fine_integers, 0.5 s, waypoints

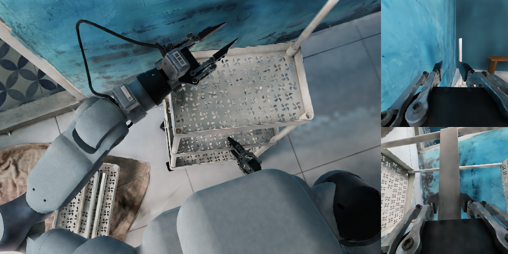R 206 -108 314, 93 34 -17, 19 -5 98, 45. L 369 -116 739, 29 -95 8, -95 -29 -7, 37. Camera 110 46 1458, 15 -5 -99, -32 -95 0
20581,-10771,31368,12272,15643,14322,4481,36853,-11557,73884,13270,-10612,15203,3677

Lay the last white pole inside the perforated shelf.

20582,-10771,31374,12269,15652,14320,0,33690,-26660,74256,13307,-9154,15878,3806
